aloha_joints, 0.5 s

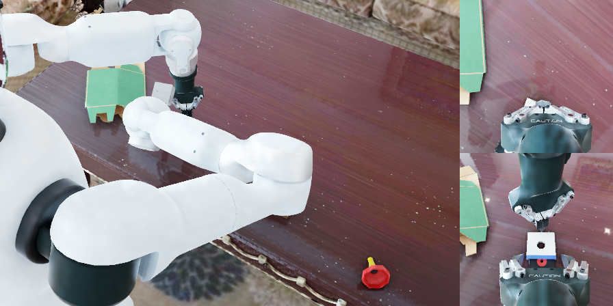R joints 5 77 -71 87 112 -11 59, 515 102 16, 53 17 -83, 30 -95 0, 76. L joints -5 -69 46 -58 -154 15 -81, 574 123 13, -1 0 -100, 62 -79 0, 0. Camera -165 -493 1064, 52 34 -78, 54 -84 0
[-0.091, -1.204, 0.808, -1.021, -2.684, 0.260, -1.409, 0.00, 0.086, 1.338, -1.236, 1.519, 1.951, -0.195, 1.024, 0.75]

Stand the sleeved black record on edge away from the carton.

[-0.139, -1.171, 0.782, -1.098, -2.722, 0.233, -1.484, 0.00, 0.011, 1.306, -1.298, 1.578, 1.719, -0.019, 1.026, 0.76]
